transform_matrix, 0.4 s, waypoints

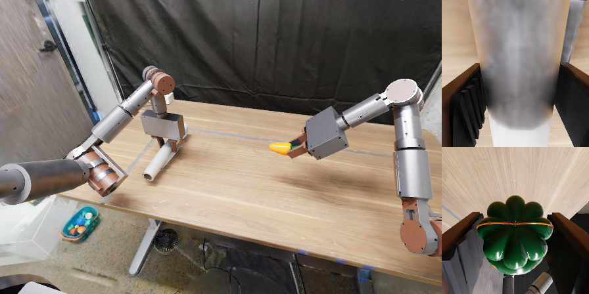R 672 -76 173, 1 67 -74, -100 1 0, 36. L 706 371 60, 1 -1 -100, -4 -100 1, 43. Base. Head 14 40. Camera 146 20 592, 74 18 -65, 24 -97 0
right matrix: -0.006 -1.000 0.006 0.672 -0.744 0.009 0.669 -0.076 -0.669 0.000 -0.744 0.173; gripper: 0.036
left matrix: 0.999 -0.043 0.009 0.706 -0.043 -0.999 -0.006 0.371 0.009 0.005 -1.000 0.060; gripper: 0.043
base: 0.000 0.000 0.000
head: 0.248 0.697

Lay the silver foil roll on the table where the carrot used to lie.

right matrix: -0.006 -1.000 0.007 0.672 -0.744 0.009 0.668 -0.076 -0.668 -0.001 -0.744 0.173; gripper: 0.032
left matrix: 1.000 0.002 0.006 0.705 0.002 -1.000 -0.003 0.379 0.006 0.003 -1.000 0.059; gripper: 0.037
